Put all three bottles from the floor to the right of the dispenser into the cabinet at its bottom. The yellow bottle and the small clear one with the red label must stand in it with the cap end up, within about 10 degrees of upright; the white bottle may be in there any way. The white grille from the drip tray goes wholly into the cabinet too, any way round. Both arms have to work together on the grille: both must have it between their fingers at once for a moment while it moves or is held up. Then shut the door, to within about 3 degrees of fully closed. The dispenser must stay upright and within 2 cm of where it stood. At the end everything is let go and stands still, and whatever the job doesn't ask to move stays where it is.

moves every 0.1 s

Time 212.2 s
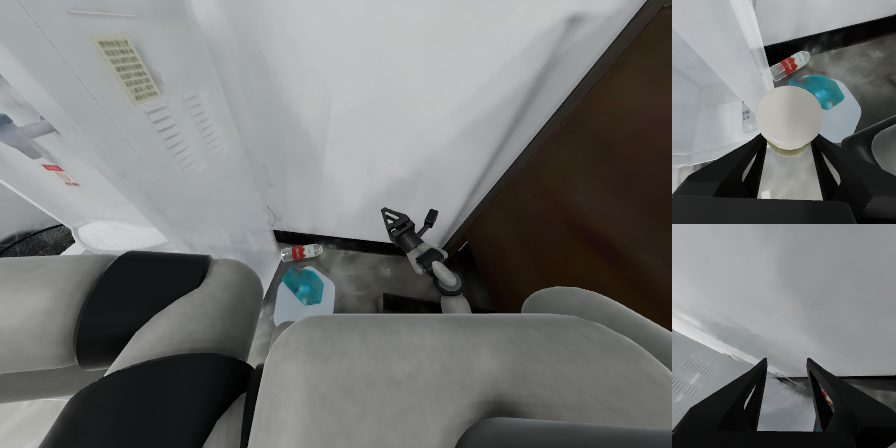C546 R535599359453487587535588532049e561611231 L422637307525562574593506464053e407527256

L442518506501475501490
L443518507501474500490
L450516507501478500490
L458513508502482501490
L470511504501487500490
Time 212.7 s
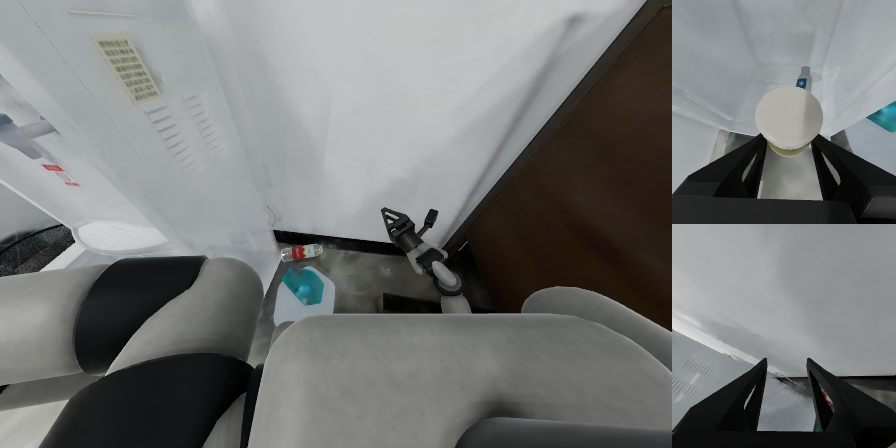C546 R535599359453487587535588532049e561611231 L398643312495560580600507502053e405535254

L478509501500490500490
L489506499500495500490
L494503499
L497503497
L496503497
L496503497
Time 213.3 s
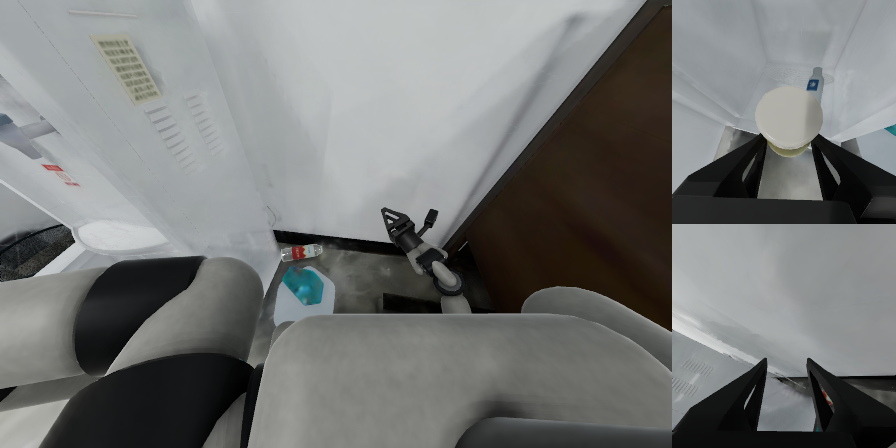C546 R535599359453487587535588532049e561611231 L395645312490559580600506507053e405537254

L496503497
L498502497
L499502498
L500502499
L500502499
L500502499
L500502499
hold
L494500512499496499490
L488498524500493499490
L485494536502492499490
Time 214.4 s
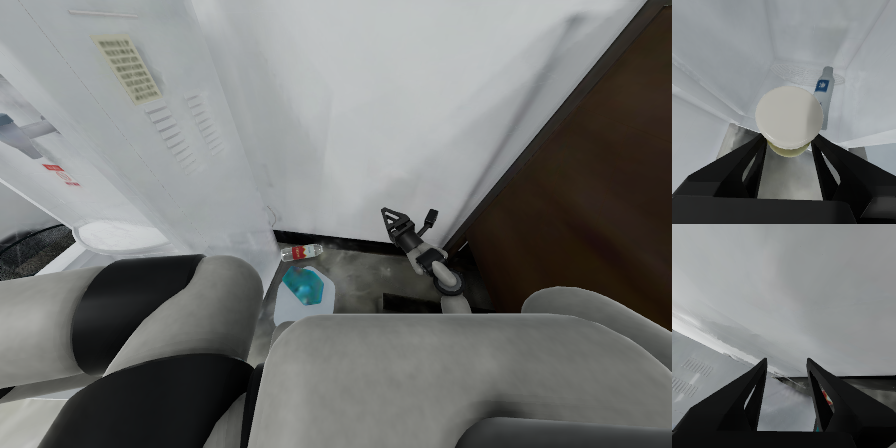C546 R535599359453487587535588532049e561611231 L392646314486561578599506513053e405538254

L484492539502492498490
L484494533501493498490
L485495533502494498490
L485496535502493498490
L487496532501494499490
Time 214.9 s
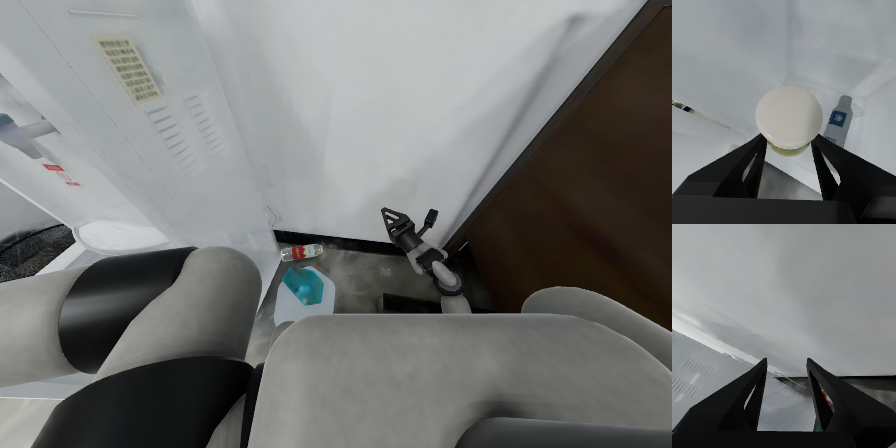C546 R535599359453487587535588532049e561611231 L383643333477560576596502527053e405542256

L488496533501496499490
L485499534501496499490
L488498529502496500490
L492501529
L492505527
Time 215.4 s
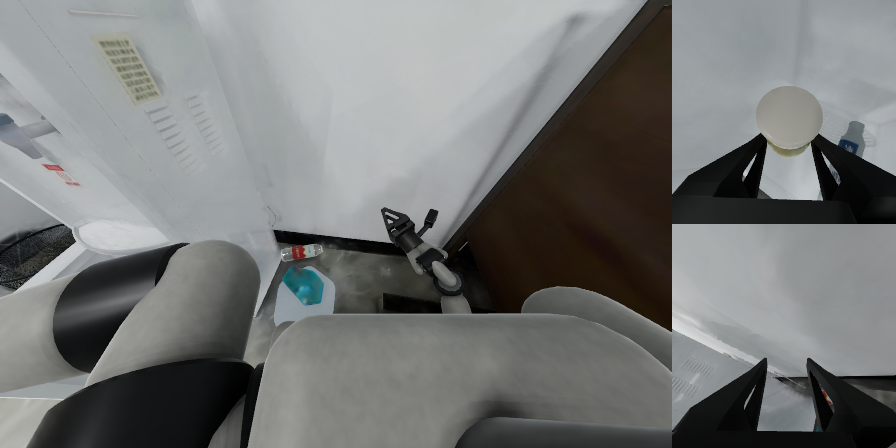C546 R535599359453487587535588532049e561611231 L377644346473560575594501533053e406550257

L492503525
L498506519
L498509515
L498510511
L501507509
